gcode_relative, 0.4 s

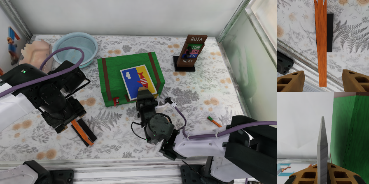R 286 -51 185, 98 19 -1, -1 -1 -100, 5. L 177 190 171, 0 0 -100, 65 -76 0, 46. Camera -5 1 702, 48 -7 -88, -4 -100 6

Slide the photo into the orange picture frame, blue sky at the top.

T1 G91 G1 X-0.1 Y0.3 Z-0.7 A-0.1 B0.1 C0.3 S0.0
T2 G91 G1 X0.0 Y0.0 Z0.0 A0.0 B0.0 C0.0 S45.9
